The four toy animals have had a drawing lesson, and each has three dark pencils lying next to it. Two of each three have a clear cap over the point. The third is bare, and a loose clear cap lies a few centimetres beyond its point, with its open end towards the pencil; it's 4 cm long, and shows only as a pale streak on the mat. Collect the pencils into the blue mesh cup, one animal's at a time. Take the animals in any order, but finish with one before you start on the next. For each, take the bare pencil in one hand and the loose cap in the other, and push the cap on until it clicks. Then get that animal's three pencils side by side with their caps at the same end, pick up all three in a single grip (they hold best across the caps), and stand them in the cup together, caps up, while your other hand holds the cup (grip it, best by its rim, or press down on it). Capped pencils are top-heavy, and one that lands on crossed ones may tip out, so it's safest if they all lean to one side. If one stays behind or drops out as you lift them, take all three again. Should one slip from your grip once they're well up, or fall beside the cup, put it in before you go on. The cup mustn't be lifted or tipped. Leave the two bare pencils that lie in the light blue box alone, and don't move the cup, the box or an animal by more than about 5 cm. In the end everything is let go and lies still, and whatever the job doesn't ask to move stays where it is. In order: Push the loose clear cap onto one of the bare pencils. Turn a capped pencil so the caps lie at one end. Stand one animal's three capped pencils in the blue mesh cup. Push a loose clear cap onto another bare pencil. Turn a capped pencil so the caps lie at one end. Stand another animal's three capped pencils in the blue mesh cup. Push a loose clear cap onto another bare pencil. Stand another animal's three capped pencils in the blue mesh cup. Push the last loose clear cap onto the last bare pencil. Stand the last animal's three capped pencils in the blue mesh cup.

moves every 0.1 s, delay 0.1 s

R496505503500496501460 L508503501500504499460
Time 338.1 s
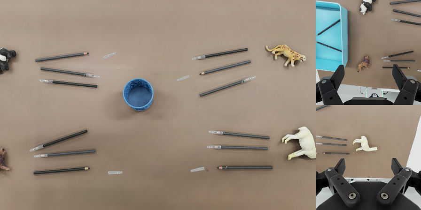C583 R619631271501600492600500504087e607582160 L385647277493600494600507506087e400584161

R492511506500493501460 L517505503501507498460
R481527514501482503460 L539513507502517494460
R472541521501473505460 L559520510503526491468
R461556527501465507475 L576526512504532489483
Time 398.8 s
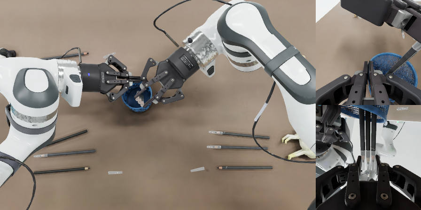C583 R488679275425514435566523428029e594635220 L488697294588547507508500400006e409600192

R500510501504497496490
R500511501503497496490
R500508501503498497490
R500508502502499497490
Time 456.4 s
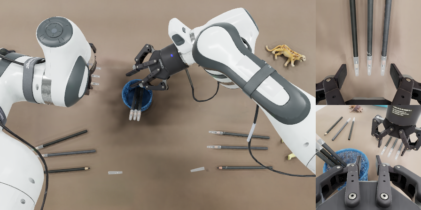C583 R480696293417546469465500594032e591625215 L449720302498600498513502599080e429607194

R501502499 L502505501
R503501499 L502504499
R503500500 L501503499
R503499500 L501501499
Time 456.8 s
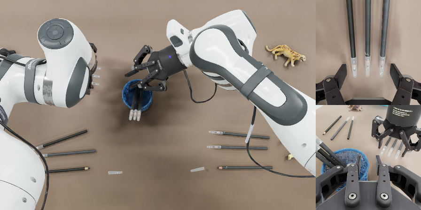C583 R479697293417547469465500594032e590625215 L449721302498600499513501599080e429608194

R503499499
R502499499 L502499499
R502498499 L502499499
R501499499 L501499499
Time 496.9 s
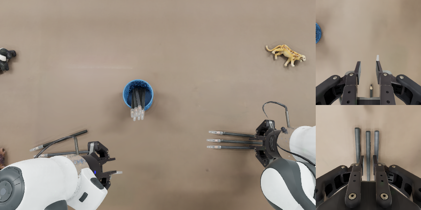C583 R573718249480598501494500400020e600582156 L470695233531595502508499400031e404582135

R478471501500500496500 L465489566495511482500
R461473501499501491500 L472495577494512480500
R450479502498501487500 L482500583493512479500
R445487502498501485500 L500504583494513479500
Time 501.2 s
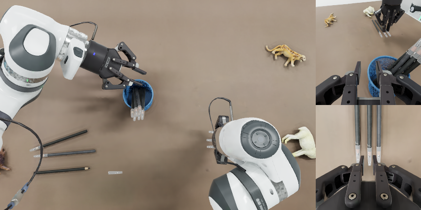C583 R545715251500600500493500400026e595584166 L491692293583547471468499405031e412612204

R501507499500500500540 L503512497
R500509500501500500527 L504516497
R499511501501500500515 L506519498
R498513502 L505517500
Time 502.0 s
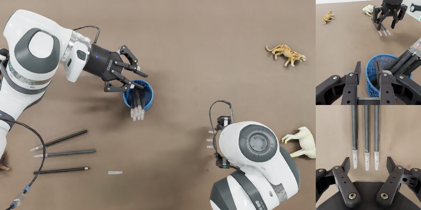C583 R546718250502600500494500400072e595584166 L492695292583547471468497405031e412613205

R494513505 L502504501
R494510505 L501502501
R494509505
R494508505
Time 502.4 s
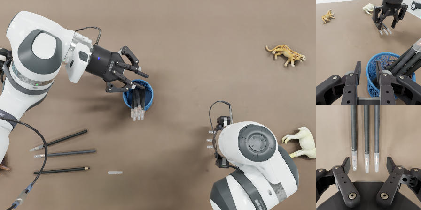C583 R546719250502600500494500400072e595585167 L492697292583547471468499405031e412614205

R495508504
R496506503
R497503503
R498500503
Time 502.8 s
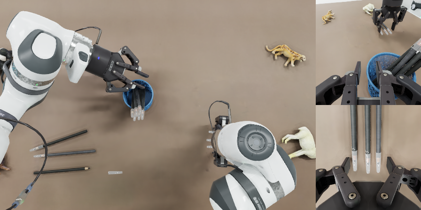C583 R546721250501600500493500400072e595585169 L492697292583547471468499405031e412614205

R498497502
R499497502
R500498500
hold
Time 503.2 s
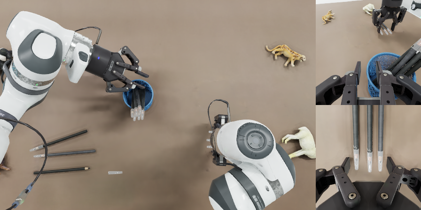C583 R545721251500600500493500400072e595586170 L492697292583547471468499405031e412614205

R501499498
R501499498
R501499498
R501499498
hold
R501499499500500500460 L499499500500500500468
R501499500500500500460 L499499500500500500468
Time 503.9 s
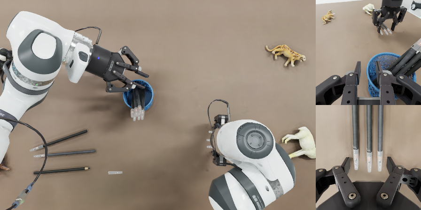C583 R545721251500600500493500400072e595586170 L492697292583547471468499405031e412614205

R500499500500500500460 L499499500500500500468
R500499500500500500460 L499500500500500500483
R500499500500500500460 L499500500500501500495
R500499500500500500468 L500500500500501500495
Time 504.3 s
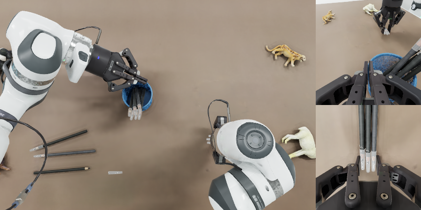C583 R545721251500600500493500400031e595586170 L492697292583547471468499405005e412614205

R501499500500500500470 L500500500500501500495
R500499500500500500470
R500499500500500500470
hold
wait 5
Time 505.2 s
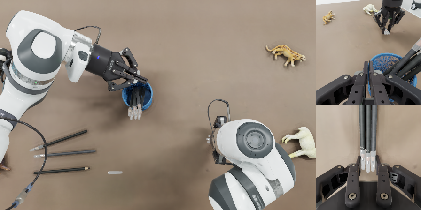C583 R545721251500600500493500400029e595586170 L492697292583547471468500405005e412614206

hold
hold
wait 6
R501491499 L499502499
R501482499 L499503499
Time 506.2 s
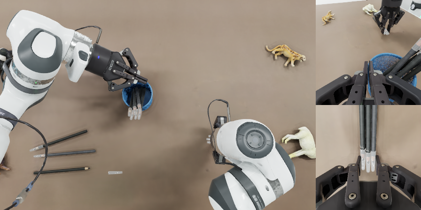C583 R545721251501600500493500400029e595585169 L492697292583547471467500406005e412614206

R500466499 L499503499
R499454499 L499503499
R492450500498497504490 L499503499
R485451502496494507490 L499503499
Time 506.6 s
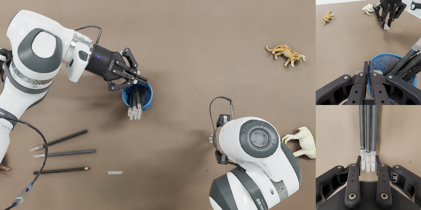C583 R546714252502600500492500400029e595584166 L492697292583547471467500406005e412614206

R473452506491486515490 L499503499
R463454510486480523490 L499503499
R456453517483477529490 L499503499
R453453523482476532490 L499503499
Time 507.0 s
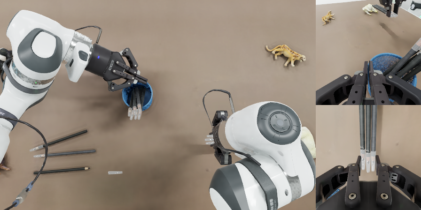C583 R539698251492599492503493400029e595583159 L492697292583547471467500406005e412614206

R449455529483475535490 L499503499
R446457532483476537490 L499503499
R444458533485477539490 L499503499
R444457534486478541490 L499503499
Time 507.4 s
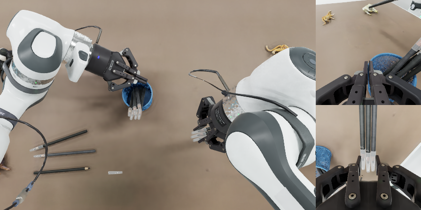C583 R525678255465588469535481408029e597586171 L492697292583547471467500406005e412614206

R444456534488480542490 L499503499
R444453534489481544490 L499503499
R445452534491484545490 L500502499
R447450534491486546490 L500502499
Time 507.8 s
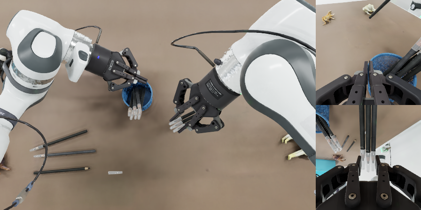C583 R511665259446569451557488419029e598594187 L492697292583547471467500406005e412614206

R451456533492489546490 L500502499
R456461532493491546490 L500502499
R465481527494494537490 L500502499
R472499523495497527490 L500502499
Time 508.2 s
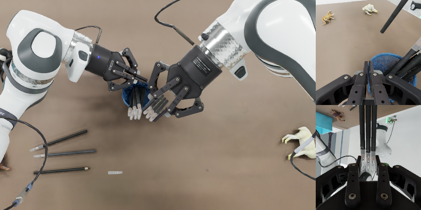C583 R495649265432539438570509429029e598607203 L492697292583547471467500406005e412614206

R482511518496499517490 L500502499
R487515513497500511490 L500502499
R491510510498501508490 L500502499
R494506509499502506490 L500502499
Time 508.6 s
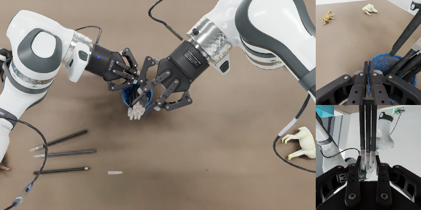C583 R489651268429524434570520432029e597617211 L492697292583547471467500406005e412614206

R496503509499502506490 L500502499
R497503510498502505490 L500502499
R497504510498502505490 L500502499
R497504510498502505490 L500502499
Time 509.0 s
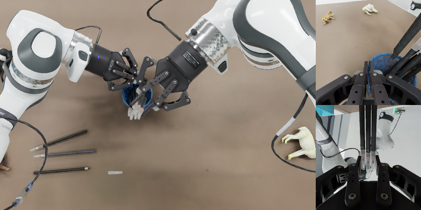C583 R489651268429524434570521432029e597618211 L492697292583547471467500406005e412614206

R497504509498502505490 L500502499
R498504507499502504490 L500502499
R498503505 L500502499
R499500503 L500502499
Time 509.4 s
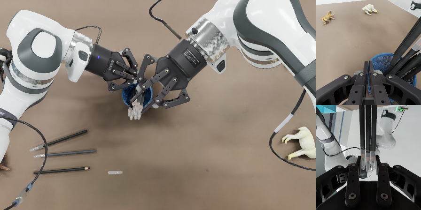C583 R488652269427520434569522431029e597620213 L492697292583547471467500406005e412614206

R499498501 L500502499
R500497500 L500502499
R500498499 L500502499
L500502499
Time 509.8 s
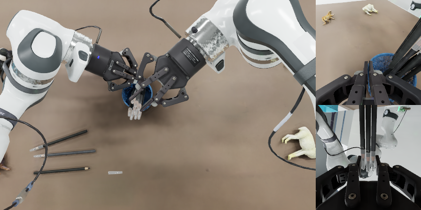C583 R488652270427519435568523430029e597621213 L492697292583547471467500406005e412614206

R502501499 L500502499
R502501499 L500502499
R502501498 L500502499
R501501498 L500502499
R501501498 L500502499
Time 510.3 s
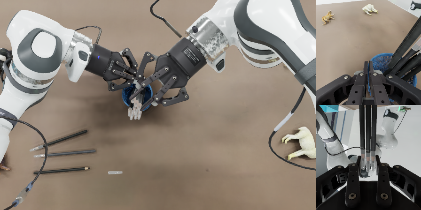C583 R488652270426519435568523430029e597621213 L492697292583547471467500406005e412614206

R501501497 L500502499
R501501497 L500502499
R501501497 L500502499
R501501498 L500502499
L500502499
L500502499
L500502499
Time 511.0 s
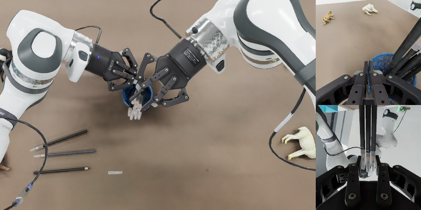C583 R488652270427519435568523430029e597620213 L492697292583547471467500406005e412614206

L500502499
L500502499
L500502499
L500502499
R500508502 L500502499
R500516504 L500502499
R499529507 L500502499
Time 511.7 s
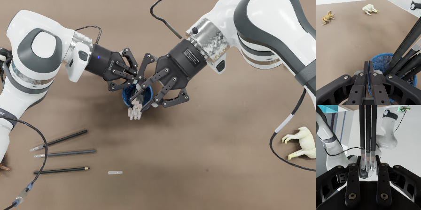C583 R488652270426520435568523430029e597620213 L492697292583547471467500406005e412614206

R499541509 L500502499
R498550511 L500502499
R497552512 L500502499
R495542510 L500502499
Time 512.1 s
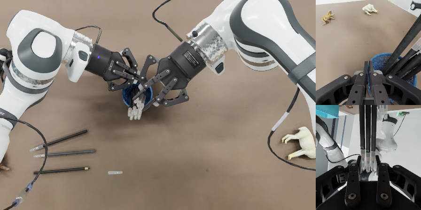C583 R489661272426520436567521429029e597623214 L492697292583547471467500406005e412614206

R495535510 L500502499
R494530510 L500502499
R495527509502498500490 L500502499
R495527508502498500490 L500502499
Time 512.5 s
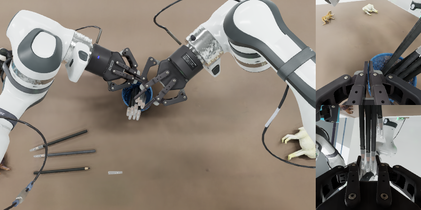C583 R489670273425518436566521428029e597628217 L492697292583547471467500406005e412614206

R495527507502497499490 L500502499
R495526506502497499490 L500502499
R495522504501497500490 L500502499
R495520504 L500502499
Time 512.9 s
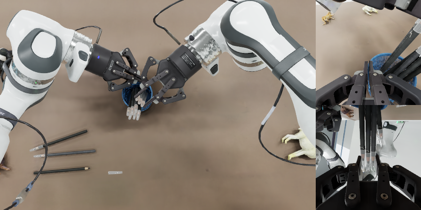C583 R488674275425519436566521428029e596631218 L492697292583547471467500406005e412614206

R496519504502497500490 L500502499
R496519504502497500490 L500502499
R496519504502497500490 L500502499
R496517504502497501490 L500502499
